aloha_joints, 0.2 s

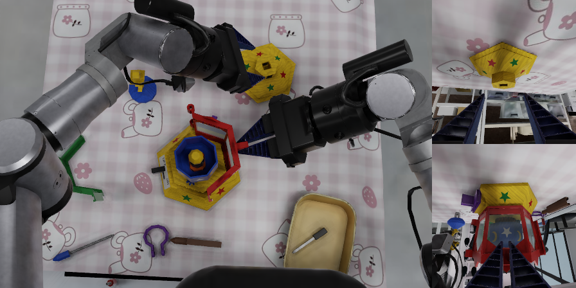R joints -40 -35 23 -84 -95 83 15, 342 -24 113, -17 75 -64, -98 -22 0, 11. L joints -74 29 -66 -52 104 45 -41, 519 -50 71, 18 -59 -79, 95 30 0, 62. Camera 162 15 968, 21 1 -98, 3 -100 0
[-1.284, 0.509, -1.144, -0.907, 1.812, 0.793, -0.708, 0.60, -0.694, -0.618, 0.398, -1.464, -1.654, 1.443, 0.259, 0.11]

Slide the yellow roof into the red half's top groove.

[-1.284, 0.509, -1.144, -0.907, 1.812, 0.793, -0.708, 0.60, -0.694, -0.610, 0.407, -1.474, -1.645, 1.435, 0.271, 0.00]
